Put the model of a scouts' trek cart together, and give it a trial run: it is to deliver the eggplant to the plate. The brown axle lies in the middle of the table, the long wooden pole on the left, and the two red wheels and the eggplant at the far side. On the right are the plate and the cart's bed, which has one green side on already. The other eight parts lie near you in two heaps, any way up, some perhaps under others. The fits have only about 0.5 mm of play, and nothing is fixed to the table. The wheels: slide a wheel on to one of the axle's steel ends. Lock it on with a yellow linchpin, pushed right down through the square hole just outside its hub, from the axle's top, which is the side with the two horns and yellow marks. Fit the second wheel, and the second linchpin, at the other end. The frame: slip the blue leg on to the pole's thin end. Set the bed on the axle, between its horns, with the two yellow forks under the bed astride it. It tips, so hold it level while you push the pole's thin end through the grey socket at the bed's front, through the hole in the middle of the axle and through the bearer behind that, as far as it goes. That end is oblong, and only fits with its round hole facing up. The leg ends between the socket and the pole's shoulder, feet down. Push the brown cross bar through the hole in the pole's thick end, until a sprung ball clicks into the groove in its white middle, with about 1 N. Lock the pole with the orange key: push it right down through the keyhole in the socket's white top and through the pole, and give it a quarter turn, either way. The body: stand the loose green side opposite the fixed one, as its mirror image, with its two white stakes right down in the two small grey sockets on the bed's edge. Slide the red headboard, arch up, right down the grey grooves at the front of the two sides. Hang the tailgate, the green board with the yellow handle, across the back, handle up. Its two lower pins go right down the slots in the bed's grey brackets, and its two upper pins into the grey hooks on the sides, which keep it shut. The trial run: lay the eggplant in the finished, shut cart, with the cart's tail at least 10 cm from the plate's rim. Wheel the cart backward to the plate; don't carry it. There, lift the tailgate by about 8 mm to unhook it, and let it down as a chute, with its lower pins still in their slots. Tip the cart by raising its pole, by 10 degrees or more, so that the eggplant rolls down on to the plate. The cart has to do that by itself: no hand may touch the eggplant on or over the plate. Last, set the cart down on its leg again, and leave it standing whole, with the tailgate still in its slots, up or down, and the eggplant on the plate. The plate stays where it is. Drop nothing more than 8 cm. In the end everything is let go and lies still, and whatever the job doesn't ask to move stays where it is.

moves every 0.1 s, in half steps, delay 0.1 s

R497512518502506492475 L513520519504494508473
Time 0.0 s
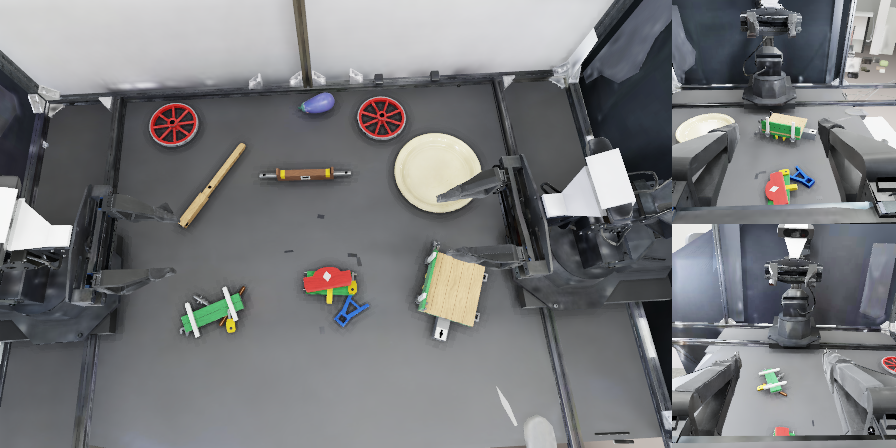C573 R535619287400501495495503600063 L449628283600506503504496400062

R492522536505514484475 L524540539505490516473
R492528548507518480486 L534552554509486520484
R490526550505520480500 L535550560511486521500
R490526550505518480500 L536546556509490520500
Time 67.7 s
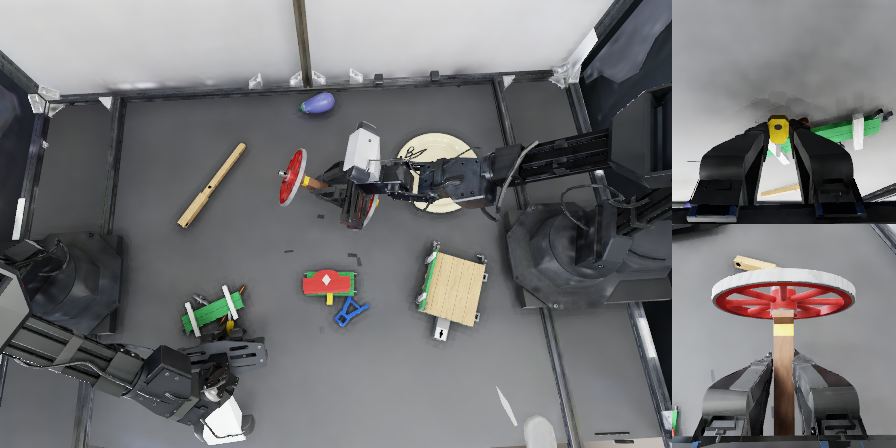C573 R490669322418552522527502596014 L453696261497584553401504488015

L515424529481486483490
L522432547475478479490
L524442555471474477490
L524448555471474475490
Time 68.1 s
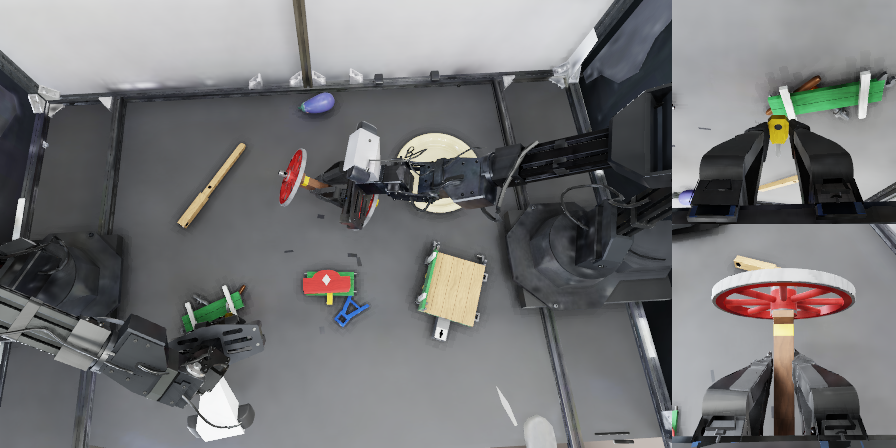C573 R490669322418552522527502596014 L456683265502590543403512479015

L524452555471476475490
L526452553471476475490
L526454553471476475490
L526458553471476475490
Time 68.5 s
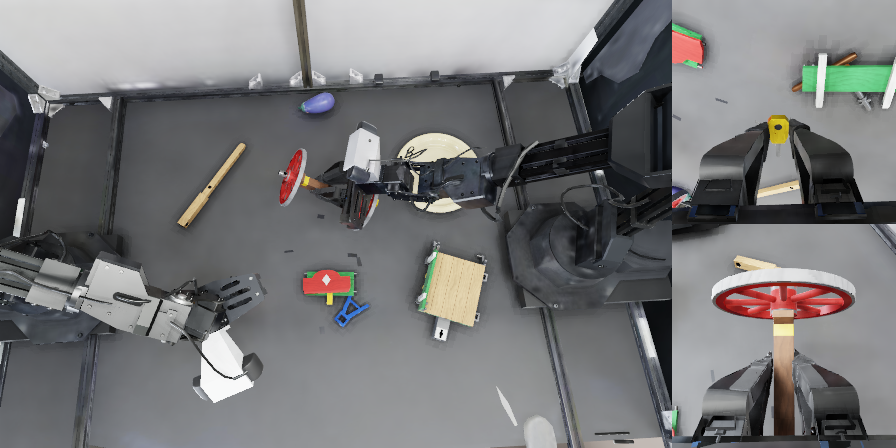C573 R490669322418552522527502596014 L460674275512595528410522462015

L526460553471476475490
L526462551469476475490
L532458553469474473490
L538454552469474471490
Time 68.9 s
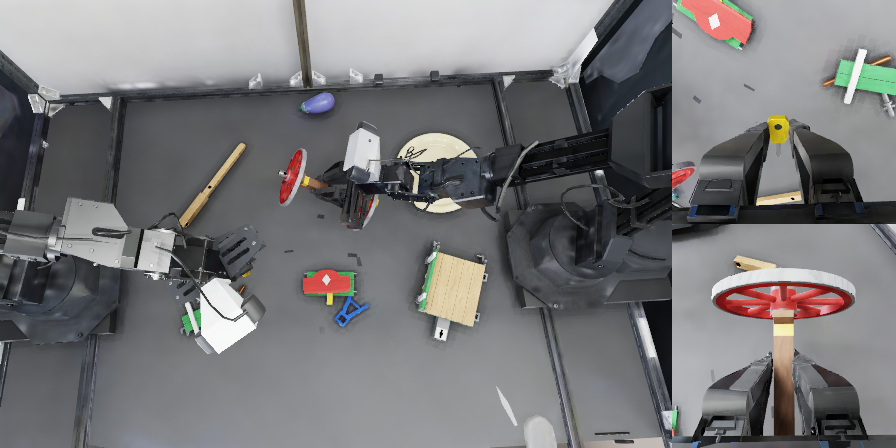C573 R490669322418552522527502596014 L464666286525596512422528444015

L538454554469474471490
L538454554469474471490
L536456554469474471490
L536456554469474471490
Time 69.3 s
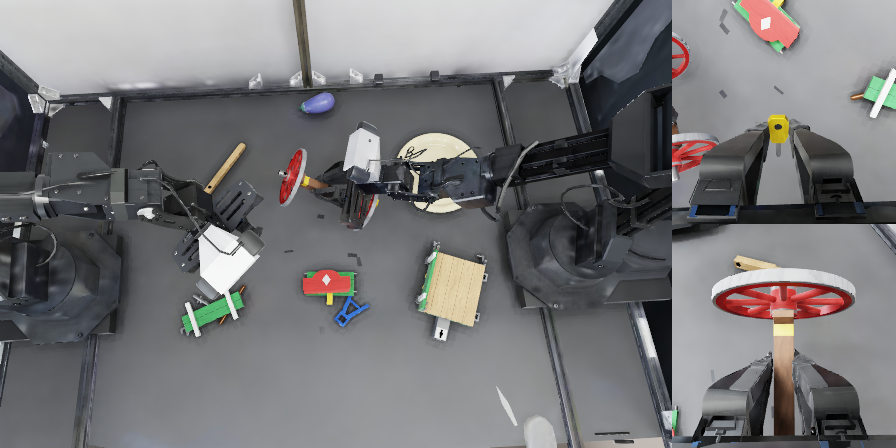C573 R490669322418552522527502596014 L468661294538593501433528431015

L538462556469474473490
L538468556469474475490
L539468558469474475490
L537472558469474475490
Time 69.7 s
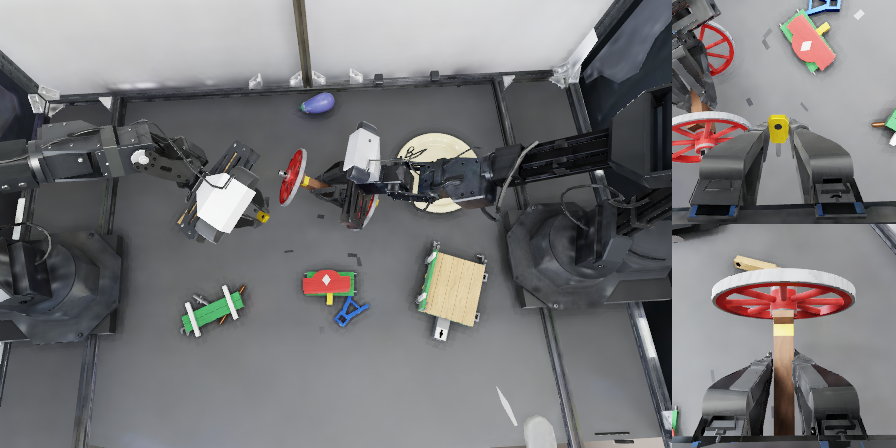C573 R490669322418552522527502596014 L472655303552585492448524418015

L537472558469474473490
L537474558467474473490
L537476560467474473490
L535478558469474475490
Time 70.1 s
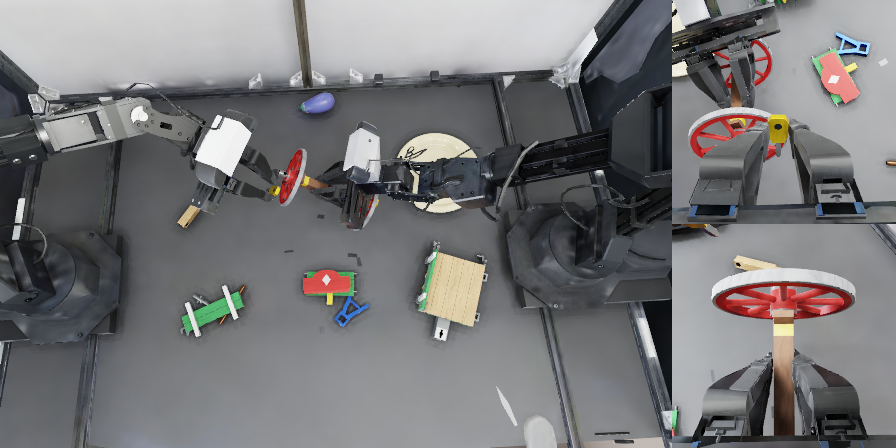C573 R490669322418552522527502596014 L477651312566574486463515408015

L528484541479482481490
L522496537481484485490
L520506535481484485490
L518510537479484485490
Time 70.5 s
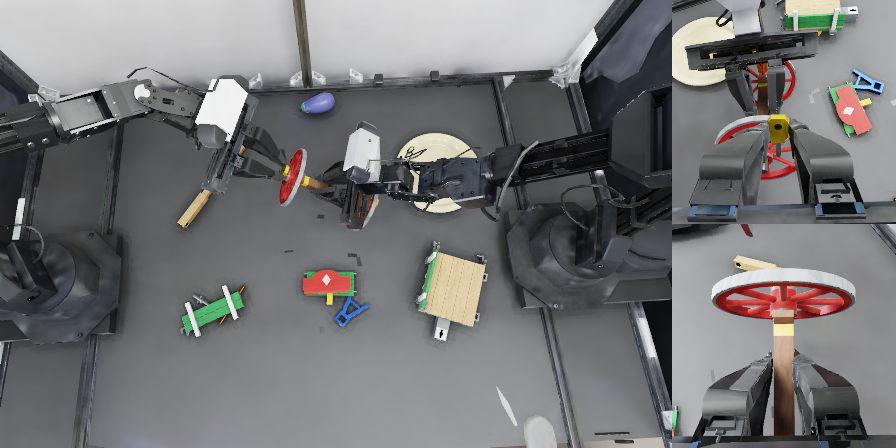C573 R490669322418552522527502596014 L481649318576564484474506404015

L513518525484488491490
L507524514490492498490
L506526504494496500490
L504528504
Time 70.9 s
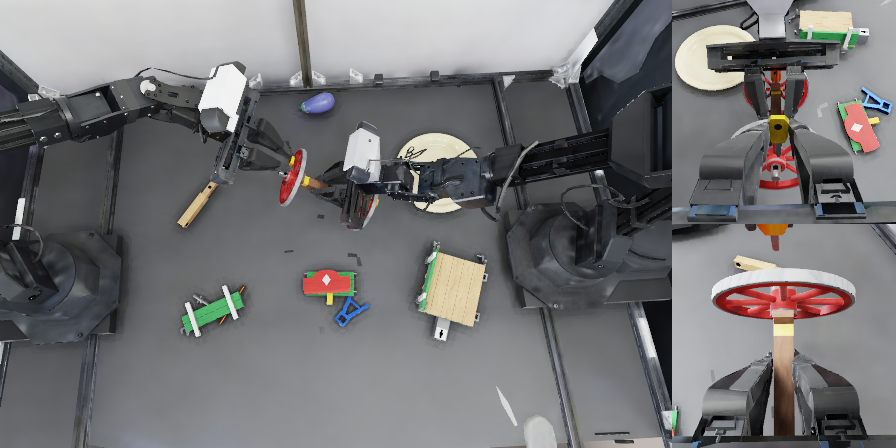C573 R490669322418552522527502596014 L482651322580558485480501402015

L504526504
L504528504
L504522504
L502516502
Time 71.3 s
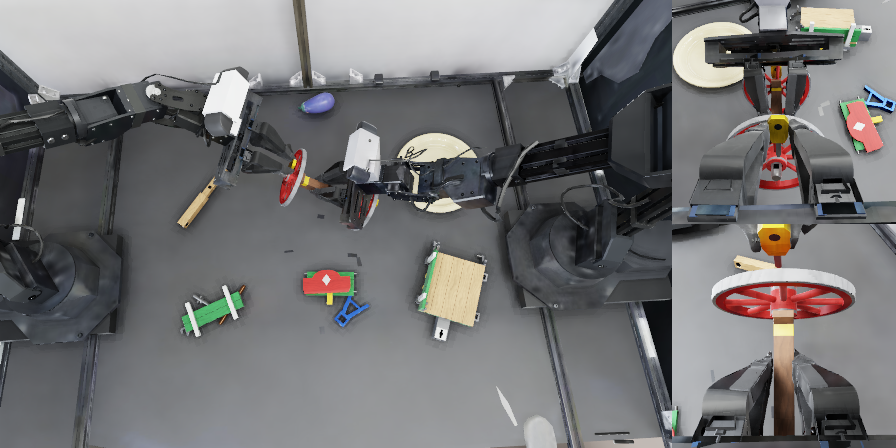C573 R490669322418552522527502596014 L483653322580558485480501402015

L502512502
L502512502
L502510502
L502510502
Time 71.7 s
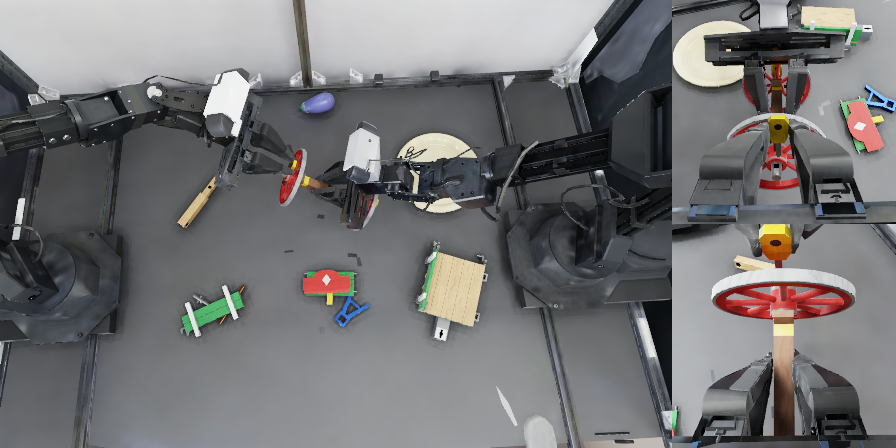C573 R490669322418552522527502596014 L483654322580558485481501402015

L502506502
L500504502
hold
hold
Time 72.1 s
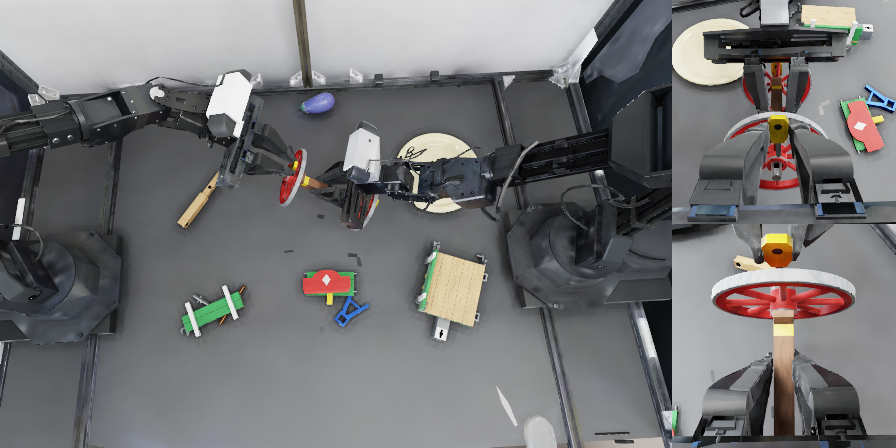C573 R490669322418552522527502596014 L483655322580558484481500402015

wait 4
L498504502502500502490
L496510504504500506490
L494510502502498506490
L498506502
hold
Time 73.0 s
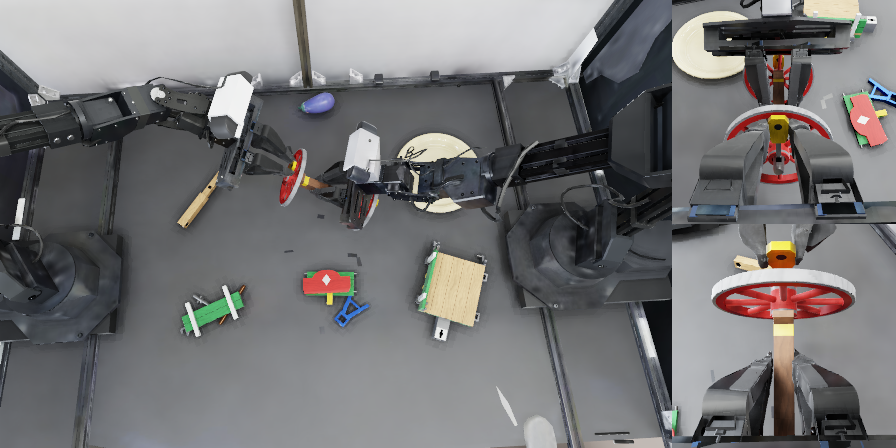C573 R490669322418552522527502596014 L482656323578560485481501402015

hold
hold
hold
hold
hold
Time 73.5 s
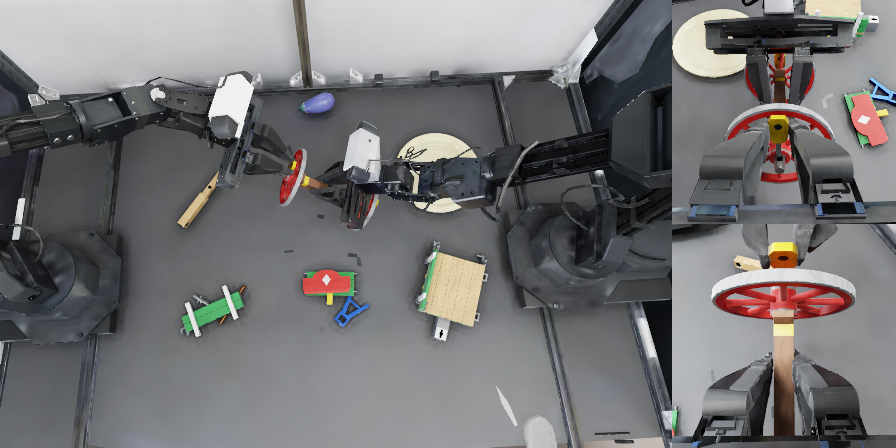C573 R490669322418552522527502596014 L482656323578561486482500402015

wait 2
L500500498
L498502498
L498504498
L498502500
L498504500
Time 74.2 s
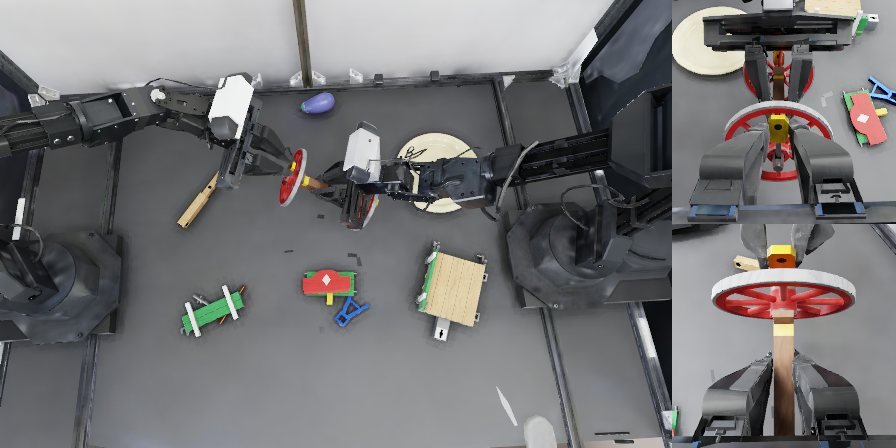C573 R490669322418552522527502596014 L482657323578561486482500402015

L498504502
L496508502
L494512504
L492516504
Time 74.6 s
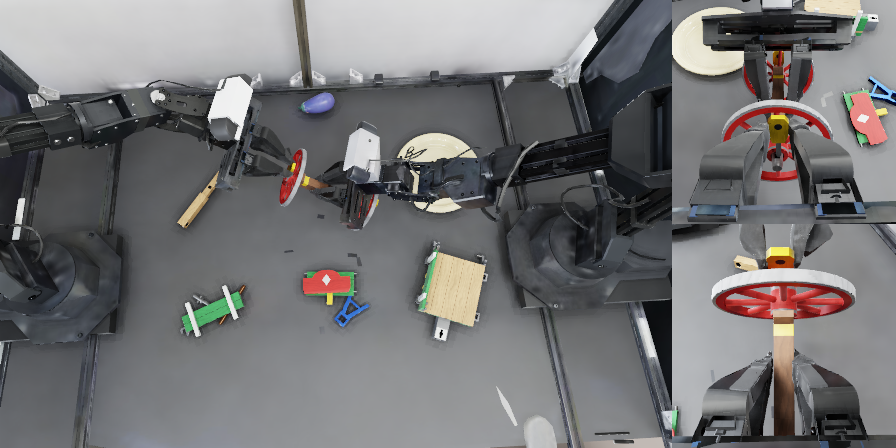C573 R490669321418552522527502596014 L482658323578561486482500402015

L492518506
L494514504
L494514504
L494514504500502502490
